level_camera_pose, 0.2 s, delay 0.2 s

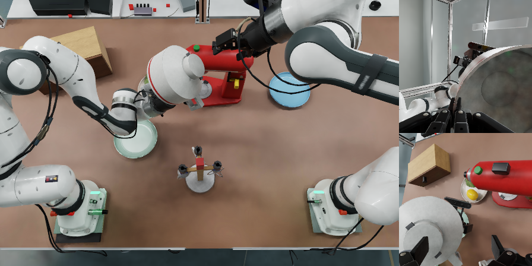R 73 574 464, -57 80 17, 82 54 19, 88. L -31 709 433, 74 -67 -5, -67 -74 4, 4. Camera 1058, -1 93 36, 100 1 0
R518644366443580517582554519088 L492677358574433495433426504004

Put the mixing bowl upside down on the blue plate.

R511632358427568506566569530089 L492677358574433495433426504000
